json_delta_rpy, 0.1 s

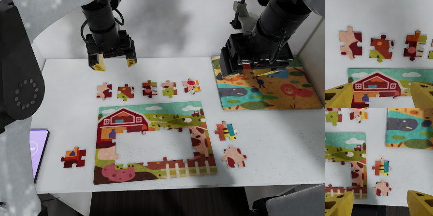R 292 -205 214, 20 1 -98, 8 -100 0, 56. L 405 86 128, 8 -7 -99, 13 -99 8, 61. Camera -37 -8 571, 56 -4 -83, -5 -100 2

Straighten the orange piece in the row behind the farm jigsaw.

{"left": {"position": {"x": 0.8, "y": -0.8, "z": -8.7}, "rotation": {"roll": 0.5, "pitch": 0.5, "yaw": -1.0}, "grip": 0.66}}
